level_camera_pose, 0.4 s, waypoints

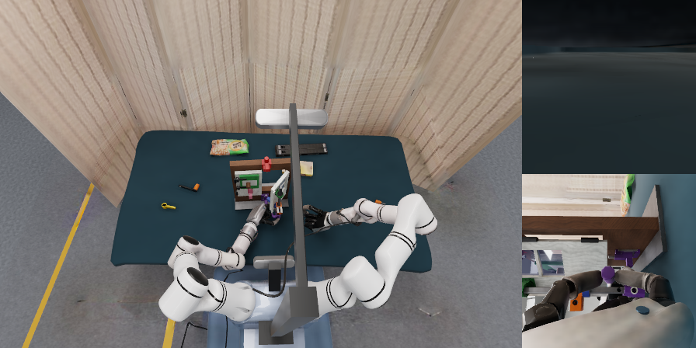R 185 1163 521, -84 1 54, 1 100 1, 13, tips 14 97 113, 5 114 148, -8 78 94, -25 82 77, -43 76 77. L 81 1217 505, 99 11 3, -3 0 100, 22, tips 18 96 115, 44 116 141, 34 75 79, 51 74 70, 61 80 51. Camera 1255, 0 86 51, 100 0 0
R546791380416501554501600501013t500500500i500500500m500500500r500500500l500500500 L520804376599511503497500600022t500500500i500500500m500500500r500500500l500500500

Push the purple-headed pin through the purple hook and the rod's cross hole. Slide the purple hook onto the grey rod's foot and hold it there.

R546791380416500554501600501000 L520803376599511499501500600000
